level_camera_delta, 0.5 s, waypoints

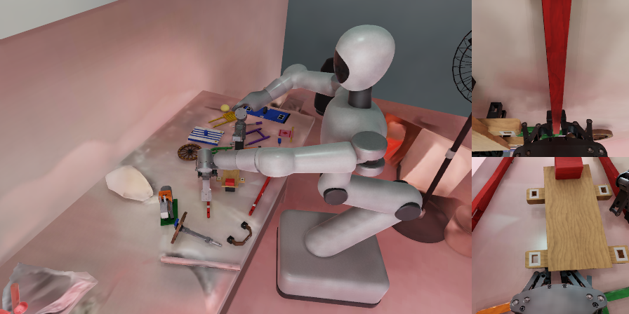R 11 999 1057, -5 71 -71, -100 0 8, 13. L -135 997 986, -4 87 50, -100 0 -8, 12. Camera 1016, 0 66 75, 100 0 0

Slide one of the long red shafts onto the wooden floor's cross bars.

R500500500500500500487 L521478502500511499488
